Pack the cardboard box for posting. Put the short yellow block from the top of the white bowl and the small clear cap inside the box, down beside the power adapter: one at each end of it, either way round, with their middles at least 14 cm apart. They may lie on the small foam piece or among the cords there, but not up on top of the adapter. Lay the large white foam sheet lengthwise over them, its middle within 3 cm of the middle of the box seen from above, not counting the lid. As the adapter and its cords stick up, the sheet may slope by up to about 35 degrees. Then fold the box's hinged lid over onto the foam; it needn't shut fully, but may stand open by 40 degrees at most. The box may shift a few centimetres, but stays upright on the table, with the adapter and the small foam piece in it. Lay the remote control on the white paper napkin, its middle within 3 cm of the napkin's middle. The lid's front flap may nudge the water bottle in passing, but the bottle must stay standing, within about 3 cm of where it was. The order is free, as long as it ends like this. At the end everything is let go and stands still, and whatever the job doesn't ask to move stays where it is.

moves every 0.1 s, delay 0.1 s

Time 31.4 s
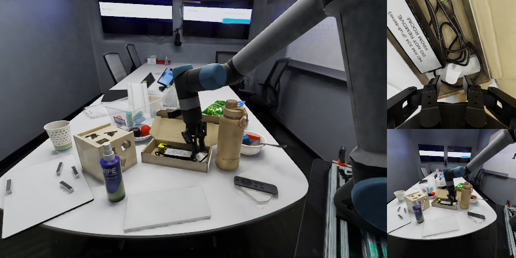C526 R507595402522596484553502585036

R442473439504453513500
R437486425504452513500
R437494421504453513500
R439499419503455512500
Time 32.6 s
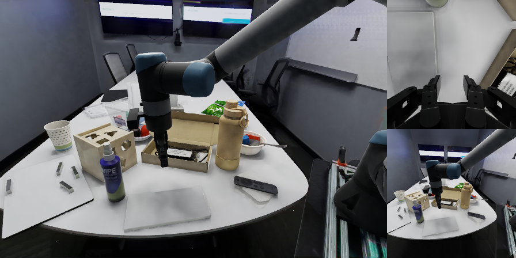C526 R479590370507600501481500598036

R498501498
hold
hold
hold
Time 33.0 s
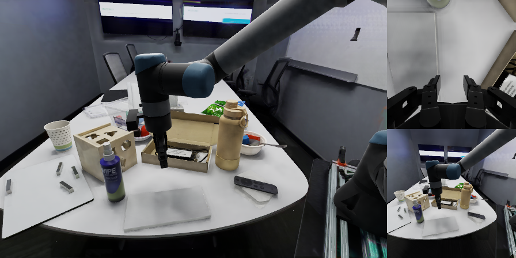C526 R478590369507600501481500598036

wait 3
R500515501
R500530501
R500548502
R501562501
R502560501
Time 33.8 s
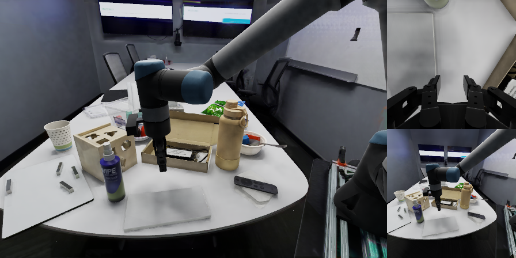C526 R477597369507600501481500598036

R503554501
R505539493
R506526486
R508516479
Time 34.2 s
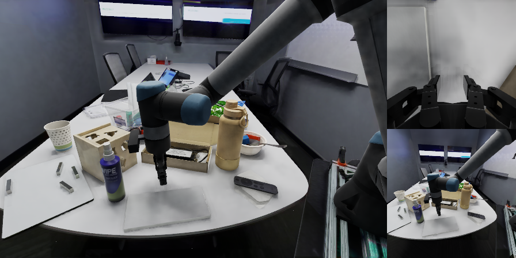C526 R477609369507600501481500598036

R509509473
R510506469
R510504467
R510501467
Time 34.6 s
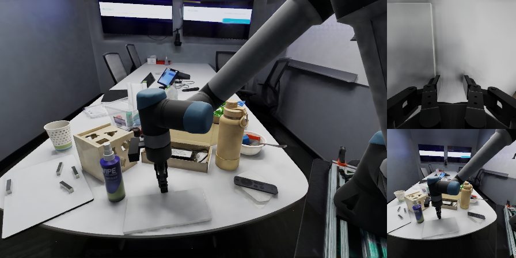C526 R479611363507600501481500598036

R509500467
R509497468
R508495470
R508480473502499501500
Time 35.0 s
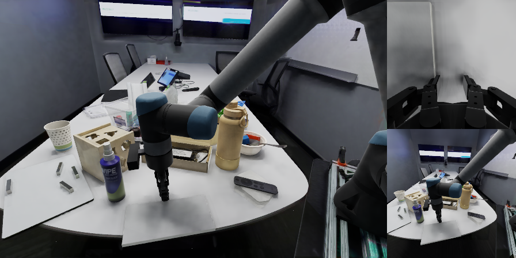C526 R480611355507600501481500598036

R508466475505499502500
R512463465516499505500
R516466455527499507500
R520472444536499510500
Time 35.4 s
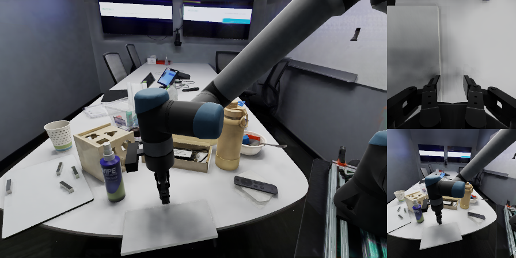C526 R482605348505600508480493598036

R523478436542499512500
R525482430545498513500
R526484427547498514500
R525491428548498514500
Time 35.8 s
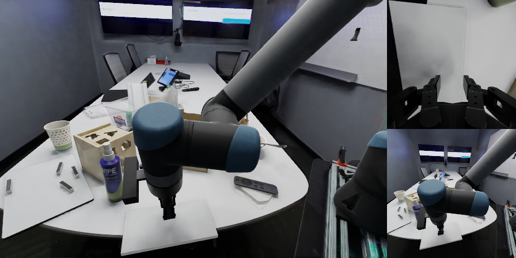C526 R487600332497590542481458589036

R524499431548498514500
R520512441547497514500
R516521449546497514500
R510527466539497512500
